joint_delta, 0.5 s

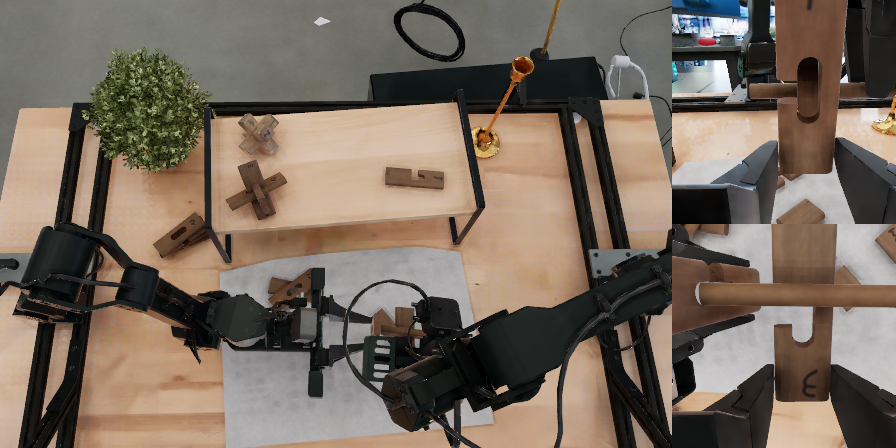R joints 24 104 88 -59 12 116, -119 -81 147, 12 30 -95, -5 -95 -31, 28. L joints -11 120 41 78 -10 1, -72 -32 120, -2 -100 -2, -100 2 0, 28. Camera -201 26 926, 35 -2 -94, -2 -100 1

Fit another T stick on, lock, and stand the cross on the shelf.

R469629720286438479472 L500500500500500500472
